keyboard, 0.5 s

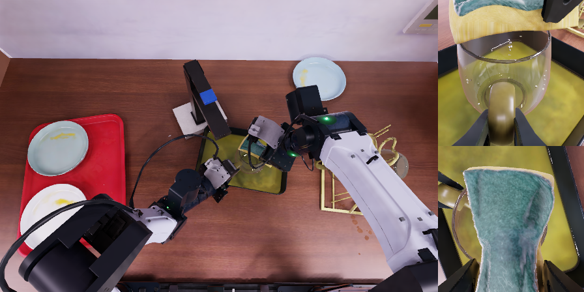R 127 586 208, -32 93 16, 48 1 88, 45. L 40 643 177, 75 35 56, 60 -1 -80, 17. Camera 707, 0 93 36, 100 0 0

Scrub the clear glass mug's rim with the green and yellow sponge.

R> d14 w15 x45 L> x17
